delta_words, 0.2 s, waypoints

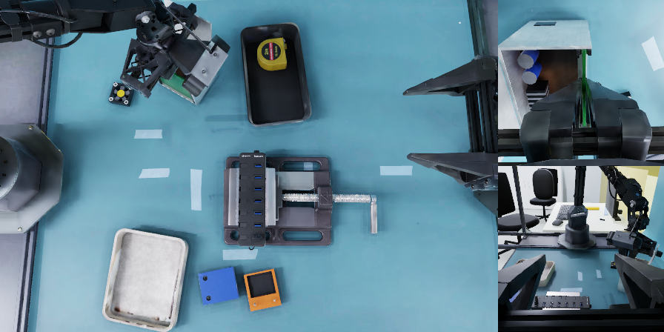R 184 484 155, -100 -3 0, 0 -3 100, 70. L -164 712 329, 0 100 0, -52 0 -85, 3. Camera 806, -3 98 22, 100 3 0

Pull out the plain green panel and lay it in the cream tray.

R right 0 tipaway 0 L up 20 tipaway 0 close 3
